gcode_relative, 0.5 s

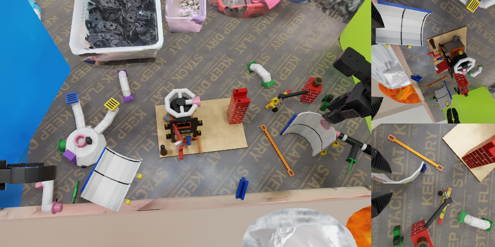R 499 -398 188, 15 22 -96, 81 -59 -1, 28. L 308 277 290, 25 -75 -61, -27 -66 70, 94. Camera 146 3 873, 42 0 -91, 0 -100 0

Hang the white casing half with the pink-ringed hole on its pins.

T1 G91 G1 X1.6 Y3.1 Z-13.0 A0.0 B0.0 C0.0 S28.7
T2 G91 G1 X0.0 Y0.0 Z0.0 A0.0 B0.0 C0.0 S94.4
